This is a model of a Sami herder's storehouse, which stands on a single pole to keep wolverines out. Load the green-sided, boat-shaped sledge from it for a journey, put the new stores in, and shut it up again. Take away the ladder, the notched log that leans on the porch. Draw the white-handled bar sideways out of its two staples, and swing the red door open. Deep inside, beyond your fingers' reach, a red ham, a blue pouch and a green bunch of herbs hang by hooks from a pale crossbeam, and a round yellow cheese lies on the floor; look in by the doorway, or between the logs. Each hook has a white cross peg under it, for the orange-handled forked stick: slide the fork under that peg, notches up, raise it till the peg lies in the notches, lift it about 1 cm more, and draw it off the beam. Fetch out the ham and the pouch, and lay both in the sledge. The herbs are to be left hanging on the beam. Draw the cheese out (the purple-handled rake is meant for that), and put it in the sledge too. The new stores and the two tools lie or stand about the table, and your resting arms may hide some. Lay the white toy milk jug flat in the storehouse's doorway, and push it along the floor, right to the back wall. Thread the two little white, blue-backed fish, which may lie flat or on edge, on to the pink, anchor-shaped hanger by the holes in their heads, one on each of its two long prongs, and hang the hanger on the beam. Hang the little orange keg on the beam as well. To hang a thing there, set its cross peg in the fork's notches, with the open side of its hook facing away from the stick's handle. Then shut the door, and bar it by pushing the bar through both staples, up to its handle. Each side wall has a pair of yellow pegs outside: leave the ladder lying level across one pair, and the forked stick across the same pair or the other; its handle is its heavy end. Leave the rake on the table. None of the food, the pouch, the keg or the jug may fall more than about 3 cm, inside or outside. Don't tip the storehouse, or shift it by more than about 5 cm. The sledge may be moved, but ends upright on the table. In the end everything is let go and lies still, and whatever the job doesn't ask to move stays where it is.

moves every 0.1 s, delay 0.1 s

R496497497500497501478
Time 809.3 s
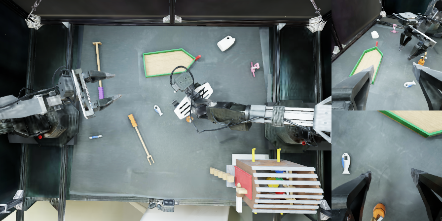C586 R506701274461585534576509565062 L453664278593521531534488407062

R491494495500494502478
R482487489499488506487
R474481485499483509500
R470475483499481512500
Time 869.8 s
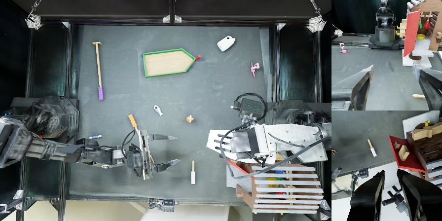C586 R536647226503598480597492478018 L503673226599504512512496401062

R487500509492489501500 L519502474501504496500
R485500509491485501500 L521503472501504496500
R483502511490483500500 L523504470501504496500
R483503511489482500500 L522503469501504496500
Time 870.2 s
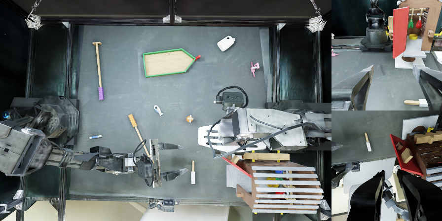C586 R532648228509595471599490497018 L510677218600501509509497400062

R483505511489482501500 L520502471501504496500
R484507511489482501500 L518501474501504496500
R483508511489482501500 L516499478501503496500
R483509512489482501500 L514498479501503496500
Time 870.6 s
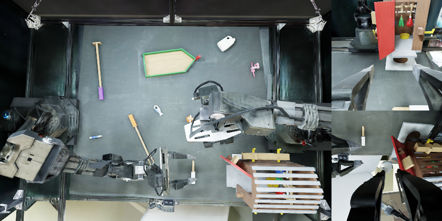C586 R528651232518591462597490522018 L517682210600499505505498400062

R484510512489482500500 L512498481501503496500
R484512512489482500500 L510496483501503496500
R485512511490483501500 L507494486501502497500
R486511510491486501500 L505492488500502497500
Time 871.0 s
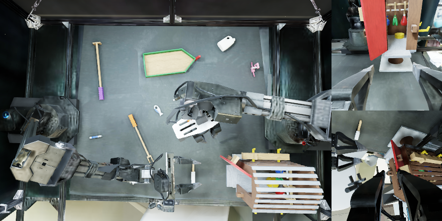C586 R524656236529585456589493546018 L522685205600497503503499400062

R488508509493489501500 L503490490500502497500
R490506508494491501500 L502489493
R492504507495493502500 L501489494
R493503506495494502500 L501487494
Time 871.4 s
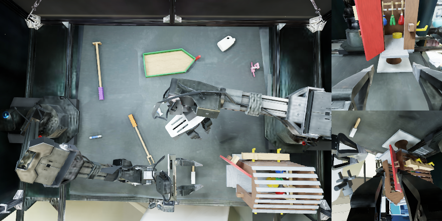C586 R522660238537581455581496559018 L523686204600496502502500400062

R493502506496495503500 L500488494
R493502506496495502500 L500488494
R493502506496495502500 L500489494
R494500506497497502500 L500488495
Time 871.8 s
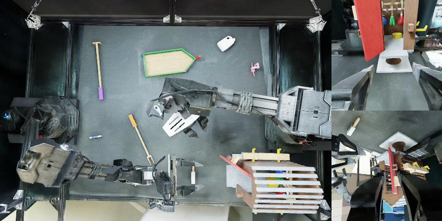C586 R520663239541579454576499565018 L524686204600496502502500400062

R495498505498499503500 L499488495
R496496504499500503500 L499489496
R496495503499501503500 L499489496
R497496503499501503500 L499488495
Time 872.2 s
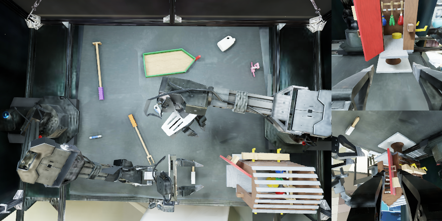C586 R520664240542578454574499567018 L524686203600496502502500400062

R497496503499501503500 L499488496
R497495503 L499488496
R497495503 L499488496
R497495503 L499488496
R497495503499501503500 L499488495
R497495503 L499489496
R497495502 L500489497
R497495502 L500489499
R497495502499501503500 L500489499
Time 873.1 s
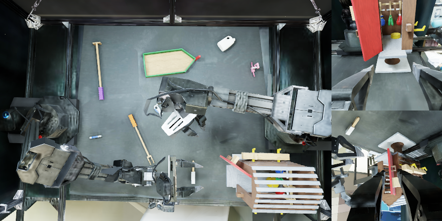C586 R520664240542578454574500567018 L523686203600496502502500400062

R497495503499501503500 L500489499
R497495502 L500489499
R497495503 L500489499
R497495502 L500489499
R497495503 L500491499
R497495503 L500494499
R497495502 L500498499
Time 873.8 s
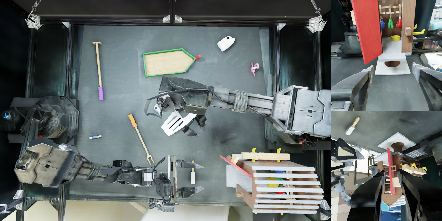C586 R520664240542578454574500567018 L524684202600495501501500400062

R497496502
R497496502
R497496503
R497496502
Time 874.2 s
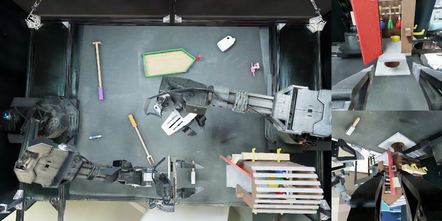C586 R520664240542578453575500567018 L523684202600495501501500400062

R498496502
R498496502 L494500504499497500480
R498496502 L488502509499494501480
R498496502 L476507516499490502488
R498496502 L468513522498486503500
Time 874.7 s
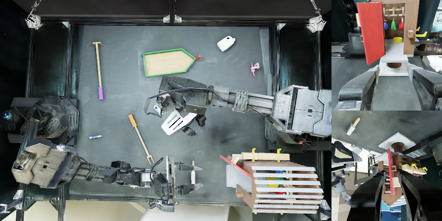C586 R520664240542578453575500567018 L521683204600494506506498400044

R498496502 L470513523498486503500
R498496502 L469515525498486504500
R498496502 L467515527498485504500
R498496501 L468515526499485504500
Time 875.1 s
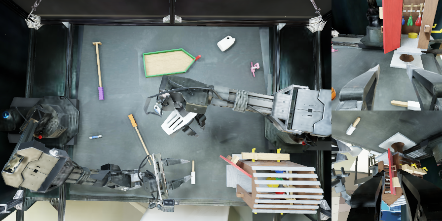C586 R520664240541578453575500566018 L511685211597496523522495403043

R498496501 L466515526499485504500
R498497501 L464516527499484504500
R499497501 L467515526499485504500
R499497501 L466515526499485504500
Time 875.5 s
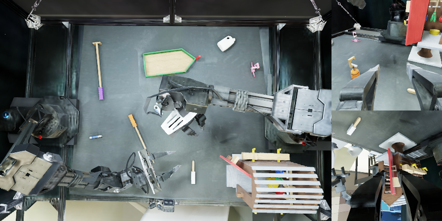C586 R519663240541578453575501566018 L500687219592499540540493409043

R499497501 L465515527499485504500
R499497501 L466515527499486504500
R499497500 L465516526499485504500
R499497501 L464516528499484504500
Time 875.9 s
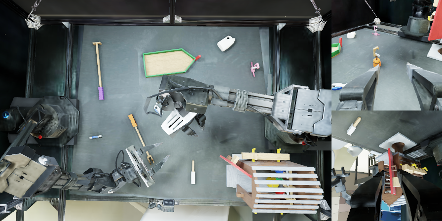C586 R519663240541578453575501566018 L490690227583502555555492417043

R499497501 L466515526499485504500
R499497501 L465515527499485504500
R499497501 L463515528498484504500
R500497501 L465514526499486504500
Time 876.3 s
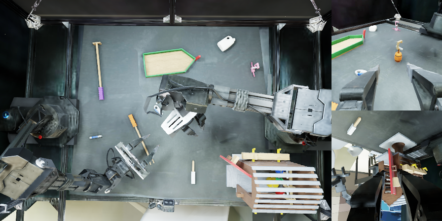C586 R519663240541578453575501566018 L480692233573506568568492427043

R500498500 L464514527499486505500
L463515529499484505500
R500497500 L464514527500485504500
R500498500 L464514527500485504500
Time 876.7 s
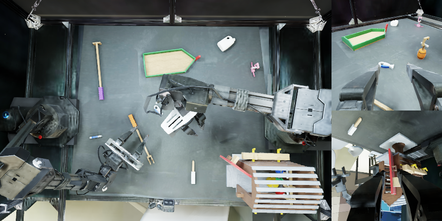C586 R519663240540578453575501566018 L468695242558511581581491443043

L462514528500485505500
L464513527500485505500
R500498499 L463513528500485504500
L461513530500484504500
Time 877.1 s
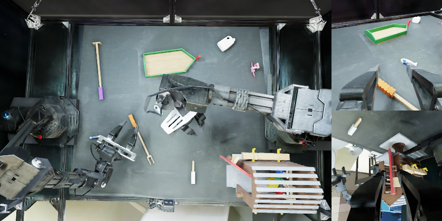C586 R519663240540578452575501566018 L457698249544514589590492457043

R501498499 L463512530500484505500
R501498499 L462512531500483505500
R501498499 L460513532499483505500
L462512530499484505500
